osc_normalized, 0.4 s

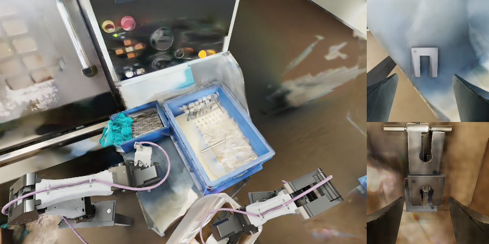R -79 -185 49, -17 19 -97, 75 66 0, 62. L 110 158 189, 48 -7 -87, -17 -98 -2, 73. Camera -96 4 1068, 46 -2 -89, -6 -100 0

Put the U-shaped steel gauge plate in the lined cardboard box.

[-0.013, 0.045, 0.120, 0.021, 0.012, 0.000, -0.44, -0.013, 0.022, -0.189, -0.002, 0.000, -0.002, -0.71]
